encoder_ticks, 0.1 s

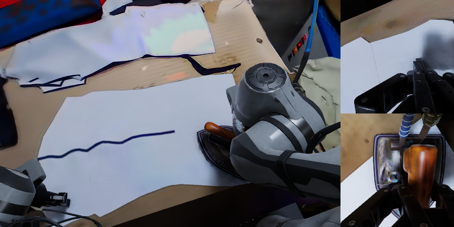R joints 13 -23 -12 -172 -17 143 -25, 277 -247 107, -10 -9 -99, -67 74 0, 32. L joints -24 11 35 -157 -42 145 71, 305 290 15, -16 -32 -93, 30 89 -36, 0. Camera 135 23 857, 37 -13 -92, -34 -94 0
2191,1789,1911,86,1859,3671,1761,32,1779,2176,2443,259,1570,3699,2857,0

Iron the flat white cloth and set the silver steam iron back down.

2191,1816,1912,88,1858,3695,1765,0,1778,2192,2434,263,1557,3707,2861,0
